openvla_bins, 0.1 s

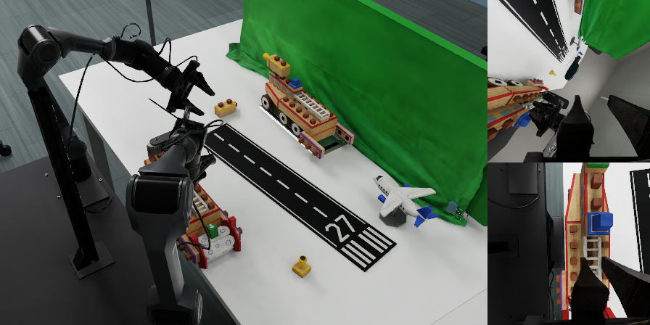R -140 55 1233, -15 52 84, 83 -39 39, 30. L -98 -150 1289, 77 58 -25, 48 -80 -36, 52. Camera 994, 0 -74 -67

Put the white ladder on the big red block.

128 128 128 128 129 127 0 128 128 128 128 128 128 135
